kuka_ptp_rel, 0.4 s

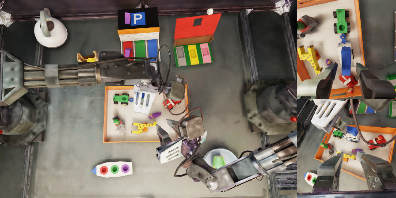R joints 34 13 22 -61 69 141, -58 -56 140, 68 47 -56, 36 -88 -31, 33. L joints 5 27 -11 2 75 17, 49 2 96, 1 -1 -100, 98 -20 1, 37. Camera -108 -17 725, 22 1 -98, -4 -100 -2

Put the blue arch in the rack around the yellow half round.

R: GRIP(33.4)
L: PTP_REL {A1 -0.04, A2 -0.05, A3 0.20, A4 0.10, A5 -0.23, A6 -0.34}
L: GRIP(10.3)
